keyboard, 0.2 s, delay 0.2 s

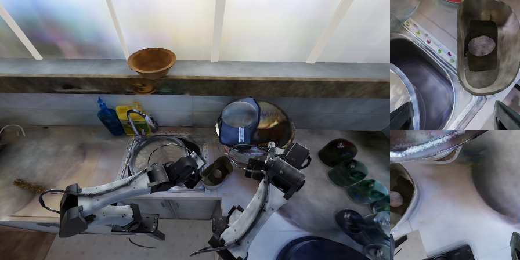R 265 585 253, 16 88 45, 95 -1 -33, 98. L 1 697 307, 45 75 49, 67 8 -74, 69. Camera 887, 0 79 62, 100 0 0

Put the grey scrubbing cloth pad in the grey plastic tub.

-
